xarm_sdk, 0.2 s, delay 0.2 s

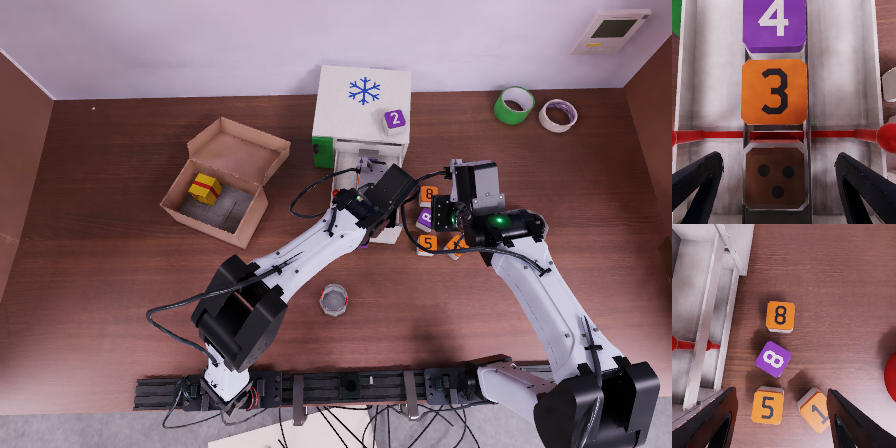R 343 -206 161, 54 -1 -84, -1 -100 0, 58. L 373 -39 117, 52 -5 -85, -12 -99 -1, 72. Camera 29 34 894, 36 -1 -93, -2 -100 0
right.set_servo_cartesian([343.0, -206.0, 161.2, 179.8, -32.4, -0.7])
right.set_gripper_position(529)
left.set_servo_cartesian([373.0, -39.1, 116.8, -179.2, -31.6, -7.4])
left.set_gripper_position(652)

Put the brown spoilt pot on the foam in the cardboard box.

right.set_servo_cartesian([342.9, -206.2, 161.4, 179.8, -32.4, -0.7])
right.set_gripper_position(533)
left.set_servo_cartesian([373.1, -39.4, 116.9, -179.2, -31.6, -7.4])
left.set_gripper_position(183)
